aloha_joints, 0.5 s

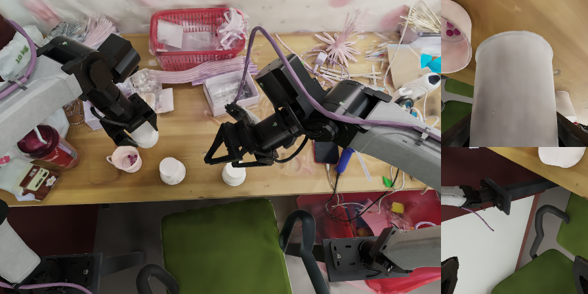R joints 45 97 85 -47 -45 44, 201 -29 241, -24 76 -61, 12 -60 -79, 88. L joints -30 116 104 -79 19 -67, 304 158 147, -17 -27 -95, 61 -78 11, 56. Camera 57 0 707, 35 -4 -94, -6 -100 3
[-0.530, 2.019, 1.810, -1.371, 0.329, -1.176, 0.62, 0.782, 1.692, 1.487, -0.823, -0.789, 0.773, 0.99]

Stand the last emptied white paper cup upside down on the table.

[-0.501, 2.310, 2.097, -1.359, 0.486, -1.456, 0.56, 0.782, 1.692, 1.487, -0.823, -0.789, 0.775, 1.00]
